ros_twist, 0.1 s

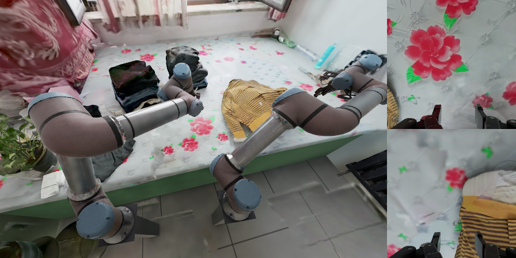R 530 -1025 223, 36 -12 -92, -2 99 -13, 51. L 594 -144 220, 36 -16 -92, 24 97 -7, 50. Camera -110 -63 844, 61 -9 -79, -15 -99 0

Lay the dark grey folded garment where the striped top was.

right_twist: {linear: {x: 0.000, y: 0.000, z: 0.000}, angular: {x: 0.00, y: 0.00, z: 0.00}}
right_gripper: {position: 0.051}
left_twist: {linear: {x: -0.143, y: 0.308, z: -0.049}, angular: {x: 0.41, y: 0.03, z: -0.13}}
left_gripper: {position: 0.051}
